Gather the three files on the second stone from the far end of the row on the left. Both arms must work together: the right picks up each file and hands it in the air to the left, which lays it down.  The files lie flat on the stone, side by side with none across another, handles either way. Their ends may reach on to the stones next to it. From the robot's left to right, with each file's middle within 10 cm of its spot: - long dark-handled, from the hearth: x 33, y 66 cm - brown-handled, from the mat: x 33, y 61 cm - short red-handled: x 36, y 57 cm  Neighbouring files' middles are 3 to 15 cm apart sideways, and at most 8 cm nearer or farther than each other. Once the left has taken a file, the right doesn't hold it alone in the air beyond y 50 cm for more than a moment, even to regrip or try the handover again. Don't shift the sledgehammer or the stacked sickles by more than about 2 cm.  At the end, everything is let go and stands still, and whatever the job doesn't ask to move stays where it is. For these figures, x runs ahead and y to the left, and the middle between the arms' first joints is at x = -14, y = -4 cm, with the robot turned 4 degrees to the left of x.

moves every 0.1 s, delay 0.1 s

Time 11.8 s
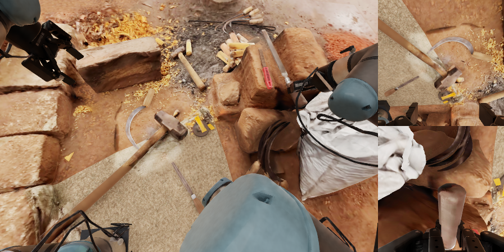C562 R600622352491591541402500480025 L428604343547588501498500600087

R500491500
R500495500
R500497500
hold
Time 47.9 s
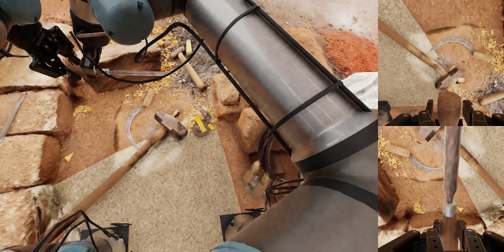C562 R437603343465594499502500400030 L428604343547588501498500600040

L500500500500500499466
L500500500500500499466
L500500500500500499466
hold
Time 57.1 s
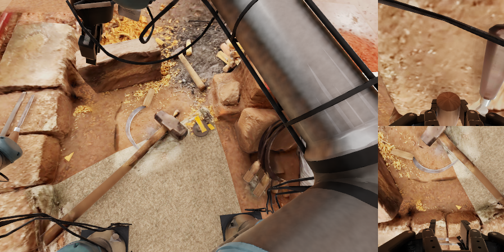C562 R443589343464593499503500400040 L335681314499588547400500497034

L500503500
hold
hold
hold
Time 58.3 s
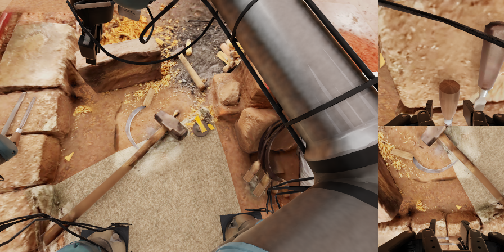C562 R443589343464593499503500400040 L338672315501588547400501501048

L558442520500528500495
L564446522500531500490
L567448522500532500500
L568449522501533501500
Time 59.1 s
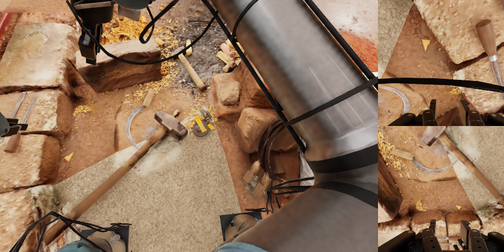C562 R443589343464593499503500400040 L368647324524588541413500550038

L569450522500534500505
L569450521500534500500
L569450521500534500500
L569449521501533500500
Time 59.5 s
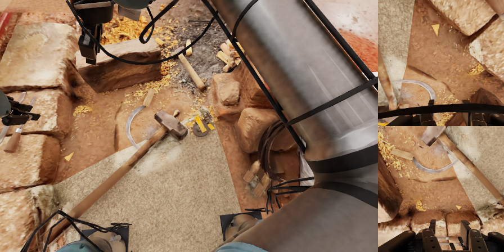C562 R443589343464593499503500400040 L384635330534588532430501572043

L569449521501533500500
L569449521501533500500
L569449521500533500500
L569450520500534500500
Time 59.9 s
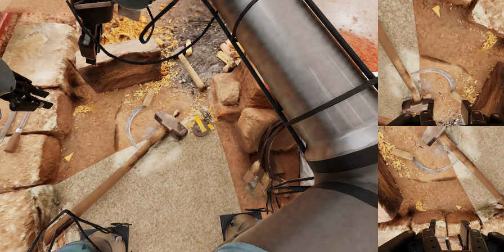C562 R443589343464593499503500400040 L400624335542588522453500588043

L569450520500534500500
L569451520500534500500
L565453519500532500500
L561456518500530500500
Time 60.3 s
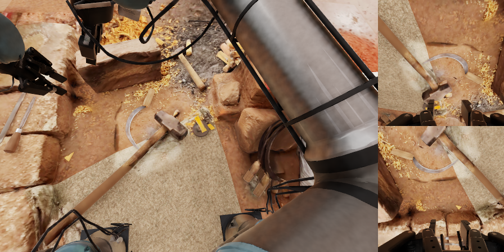C562 R443589343464593499503500400040 L417612340546588510479500598043

L545467513500522500500
L531478509500515500500
L518487505500508500500
L509493502500504500500
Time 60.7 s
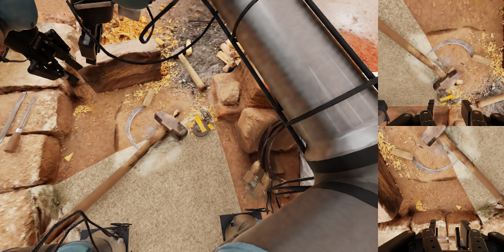C562 R443589343464593499503500400040 L427605343547588501496500600043

L505496501
L502498500
L502498500
hold
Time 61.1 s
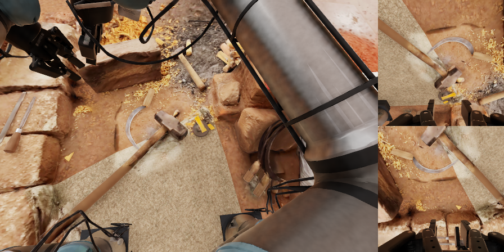C562 R443589343464593499503500400040 L428604343547588501498500600043

hold
R506502505500502499500
R525506519500509498500
R554513539499518497500
R591521561498530495500
R629528576496542494500
R611524563497536495500
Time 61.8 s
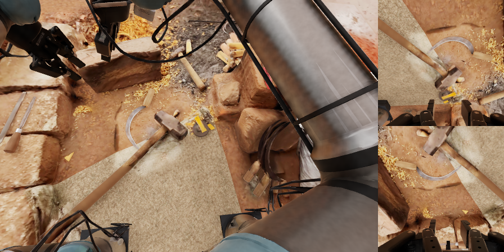C562 R457593354468595503486499401040 L428604343547588501498500600043

R638529564496544494500
R605522544497533496500
R635528545496541495500
R605521531497532496500
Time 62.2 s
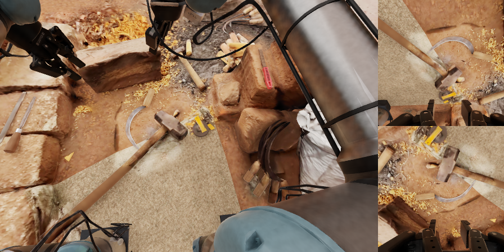C562 R487599368474596510454497411040 L428604343547588501498500600043

R638528530496542495500
R607522520497532496500
R638529515497542496500
R607522508498532497500
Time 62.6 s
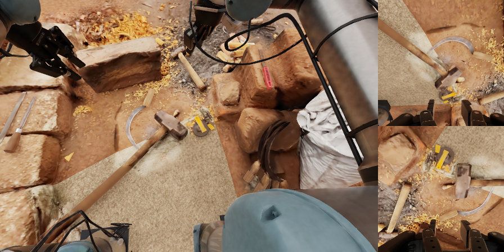C562 R516605374481597514430496429040 L428604343547588501498500600043

R633528500497541496500
R602521497497532497500
R622527487496539496500
R631530478496542496500
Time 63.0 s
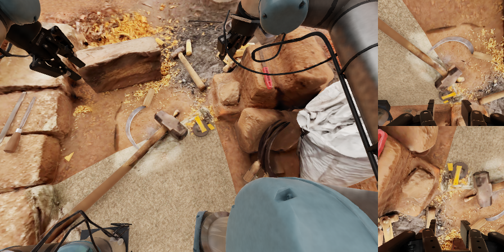C562 R541611375488598516413497450040 L428604343547588501498500600043

R606524479497534497500
R605524473497535497500
R591521471497531497500
R574517474498526498500
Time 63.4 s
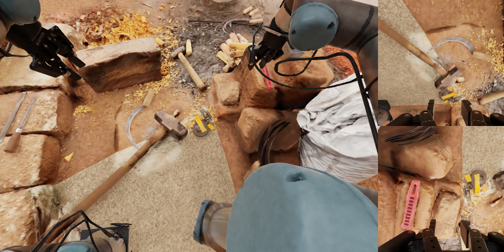C562 R571618369496599515402499482040 L428604343547588501498500600043

R552512480499518498500
R531507487499511499500
R516504493500506499500
R508502497500503500500
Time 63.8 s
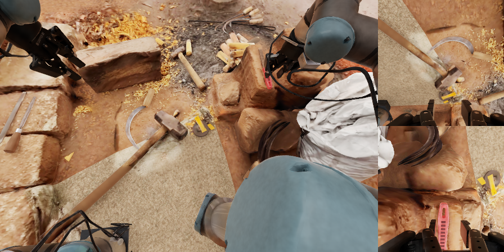C562 R583621364499599514400500497040 L428604343547588501498500600043

R504501498
R502500499
hold
hold
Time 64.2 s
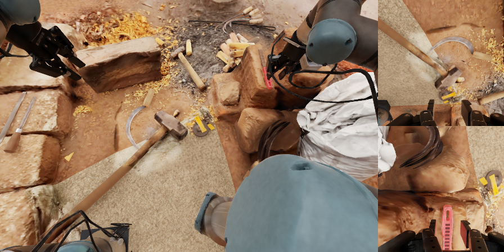C562 R584621364499599514400500498040 L428604343547588501498500600043

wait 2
R500503500
R500506501
R500509502
R500511502
R500512502
R499512502
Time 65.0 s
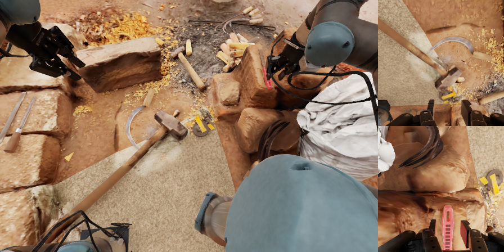C562 R584623364499599514400500498040 L428604343547588501498500600043

R499509502
R499508502
R499508502
R499507502
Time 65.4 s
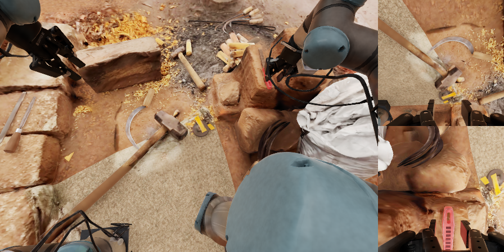C562 R584625364499599514400500498040 L428604343547588501498500600043

R499507502
R500507502
R500505501
R500505501
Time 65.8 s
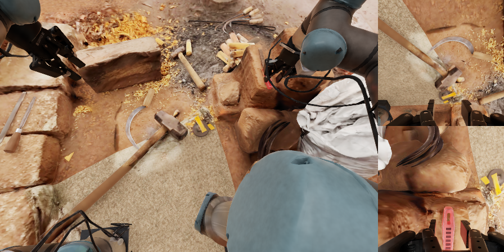C562 R584626365499599514400500498040 L428604343547588501498500600043

R499505501
R499505501
R499505501
R499505501
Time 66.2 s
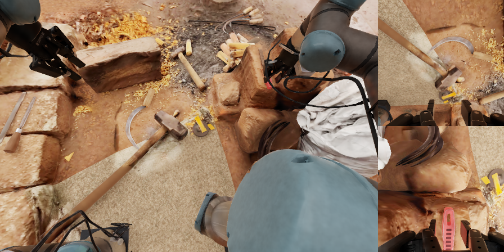C562 R584627365499599514400500498040 L428604343547588501498500600043

R500505501
R500505501
R500505501
R500505501
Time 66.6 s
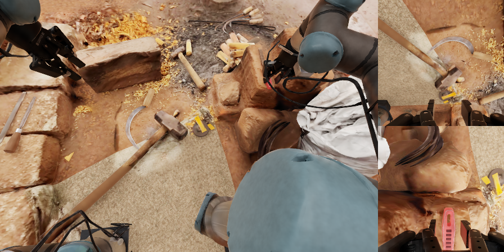C562 R584628365499599514400500498040 L428604343547588501498500600043

R499505501
R499504501
R499504501
R499504501
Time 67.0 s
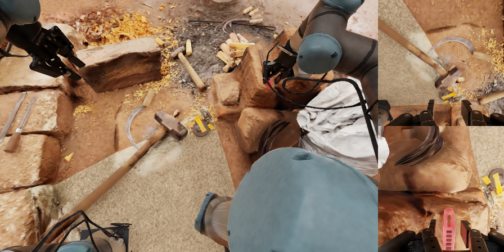C562 R584629365499599514400500498040 L428604343547588501498500600043

R500505501
R500504501
R500504501
R500503501
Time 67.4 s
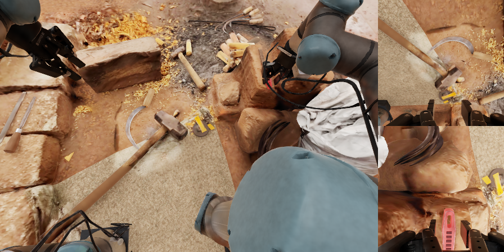C562 R584629365499599514400500498040 L428604343547588501498500600043

R500502501
hold
hold
R499501500500499500460
R499501500500499500460
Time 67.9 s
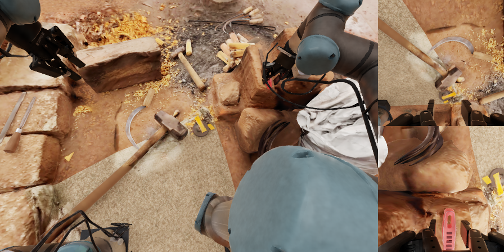C562 R584630365499599514400500498040 L428604343547588501498500600043

R499501500500499500460
hold
R500501500500500500469
R500501500500500500479
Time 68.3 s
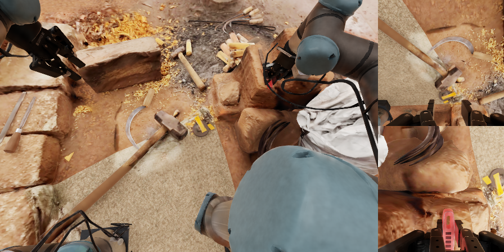C562 R584630365499599514400500498021 L428604343547588501498500600043

R500501500500500500479
R500500500500500500479
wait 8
R500489500
R500478500
R500464500
R500453500
R500461500
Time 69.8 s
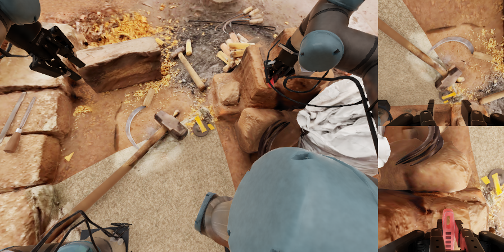C562 R584625365499599514400500498021 L428604343547588501498500600043

R500471500
R500483500
R500490500
R500495500
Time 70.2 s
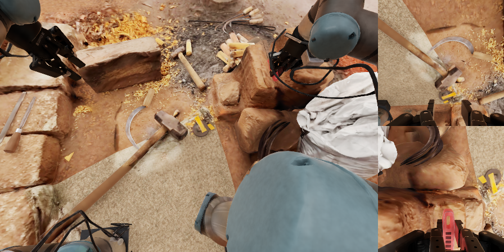C562 R584618365499599514400500498021 L428604343547588501498500600043

R500497500
R500497500
R500498500
R500498500
R500498500
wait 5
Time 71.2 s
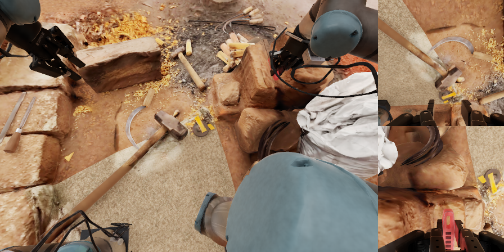C562 R584618365499599514400500498021 L428604343547588501498500600043

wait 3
R494500502499498500490
R478499508499492500490
R454498515499483500490
R423498522499473499490
R390496526500462499490
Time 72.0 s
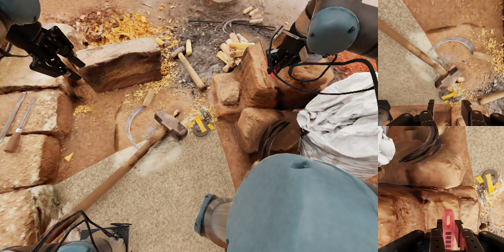C562 R579617367499599514400500492021 L428604343547588501498500600043

R359495525500453500490
R382497518500461500490
R362497510499456500490
R398498504499467500490
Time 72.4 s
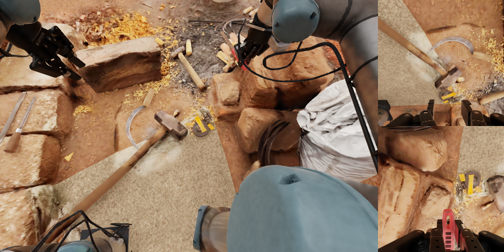C562 R548615374494599512410500456021 L428604343547588501498500600043

R373498495499460500490
R349498483500453500490
R374498483500460500490
R354499469500454500490
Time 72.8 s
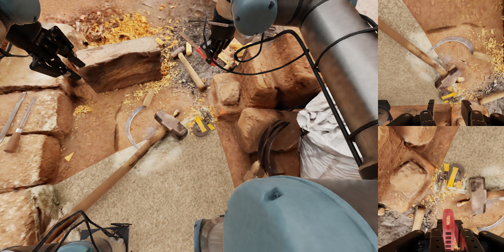C562 R516614373490599509430500429021 L428604343547588501498500600043

R392500474500466500490
R376500460500461500490
R365500446500457500490
R391501453500465500490
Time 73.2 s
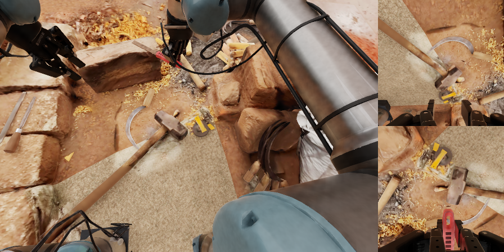C562 R487614366488599506456500410021 L428604343547588501498500600043

R387501443500463500490
R394501439500465500490
R403502440499467500490
R422502449499473500490
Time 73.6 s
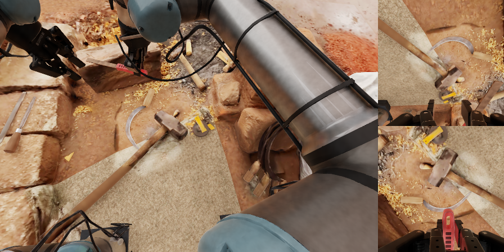C562 R459614352487599502485500401021 L428604343547588501498500600043

R448502464499482500490
R469502478500489500490
R484502488500494500490
R492502494
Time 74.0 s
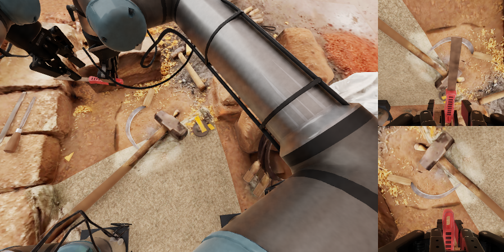C562 R447614344486599500500500400021 L428604343547588501498500600043

R496502498
R498502500
hold
hold
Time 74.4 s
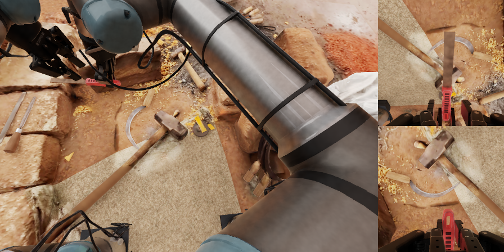C562 R446614343486599500501500400021 L428604343547588501498500600043

hold
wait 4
R497493499
R494487499
R490479498
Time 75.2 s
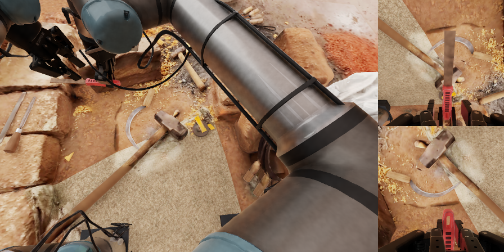C562 R446614344486599500502500400021 L428604343547588501498500600043

R488474498
R486471498
R486470498
R489477499
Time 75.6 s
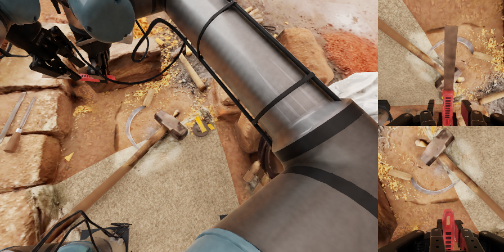C562 R443607343486599500502500400021 L428604343547588501498500600043

R493485499
R496492499
R498496499
hold
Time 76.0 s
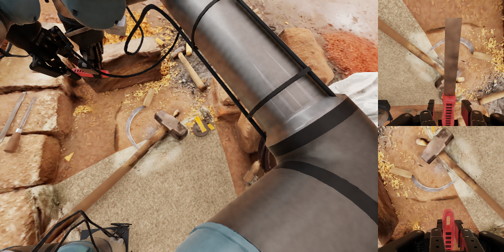C562 R441604343486599500502500400021 L428604343547588501498500600043

hold
hold
L500501500500500500460
L500500500500500500460
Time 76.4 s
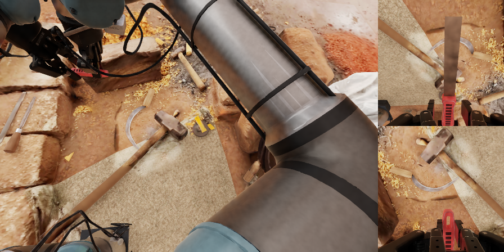C562 R441603343486599500502500400021 L428604343547588501498500600043

L500500500500500500460
hold
L500500500500500500467
L500501500500500500480
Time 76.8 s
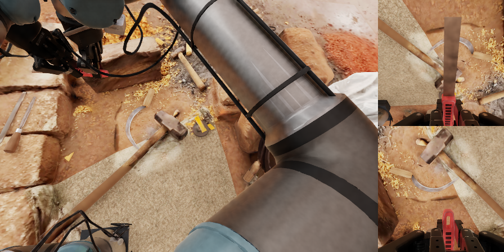C562 R441603343486599500502500400021 L428604343547588501498500600020

L500501500500500500480
L500501500500500500480
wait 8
R500499500500501500540
R500499500500501500540
